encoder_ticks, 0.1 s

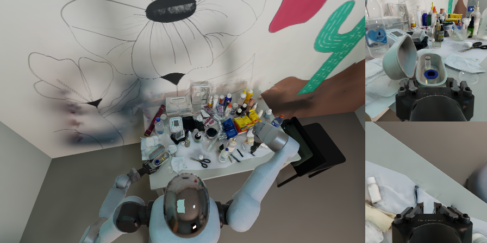R joints 50 57 -150 73 -95 21 41, 463 -503 90, -9 -5 -99, -73 68 3, 22. L joints 94 -51 -28 -96 -22 -4 36, 406 183 24, 63 -69 -37, -74 -67 0, 61. Camera -101 19 1410, 53 -1 -85, 0 -100 1
2619,2693,336,2877,965,2291,2519,22,3113,1465,1733,960,1800,1999,2459,61

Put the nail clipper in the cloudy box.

2581,2675,364,2838,916,2268,2522,21,3113,1465,1733,960,1800,1999,2459,45
